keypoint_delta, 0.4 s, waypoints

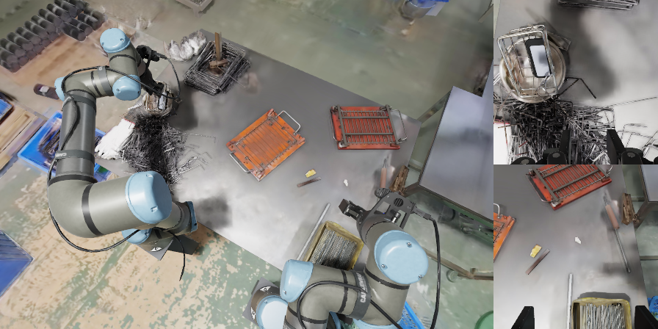R 331 721 138, 26 87 43, 86 0 -51, 88. L -370 856 645, 5 99 17, 95 1 -32, 36. Camera 1150, 0 93 37, 100 0 0

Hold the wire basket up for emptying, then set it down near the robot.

L427588654473507456461499442
